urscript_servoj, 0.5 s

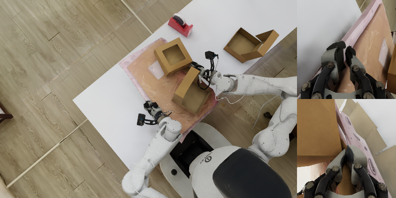R joints -5 -12 -19 -113 60 11 -25, 503 -319 152, 86 13 -49, -34 -56 -76, 0. L joints 18 -70 4 -100 -86 29 73, 506 16 153, 84 -4 -54, 43 -56 71, 0. Camera 422 77 1420, 8 -6 -100, -67 -74 0
servoj([-0.0859, -0.2043, -0.3267, -1.9706, 1.0473, 0.1998, -0.4321]) # right
rq_move(255) # right
servoj([0.3215, -1.2154, 0.0617, -1.7416, -1.5004, 0.5104, 1.2732]) # left
rq_move(255) # left

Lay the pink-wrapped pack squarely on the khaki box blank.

servoj([-0.0661, -0.1230, -0.3261, -1.9368, 0.9791, 0.0912, -0.2579]) # right
servoj([0.3400, -1.4138, 0.0375, -1.6528, -1.5201, 0.4969, 1.3363]) # left
